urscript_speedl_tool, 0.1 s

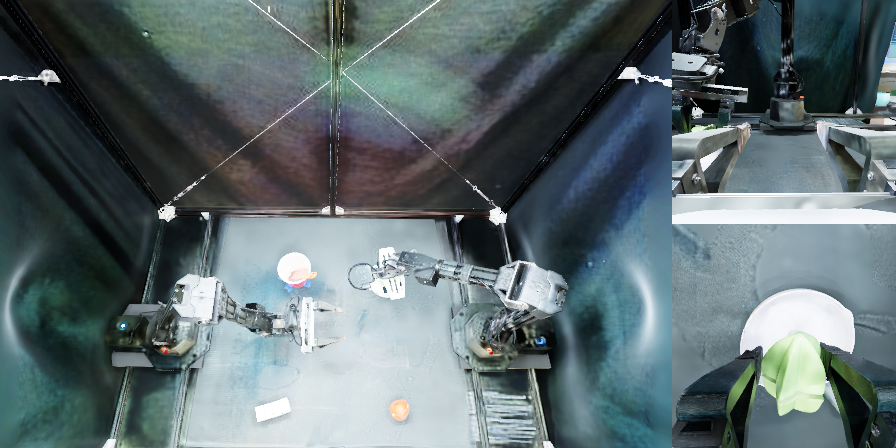R 175 1165 388, -14 99 9, -18 -11 98, 43. L 33 1094 236, 98 -18 0, 0 0 -100, 63. Camera 1235, 2 89 45, 100 -2 0

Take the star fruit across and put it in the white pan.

speedl(in_tool([-0.012, 0.020, 0.071, 0.20, -0.25, -0.05]), a=5) # right
rq_move(255) # right
speedl(in_tool([0.000, 0.000, 0.000, 0.00, 0.00, 0.00]), a=5) # left
rq_move(0) # left
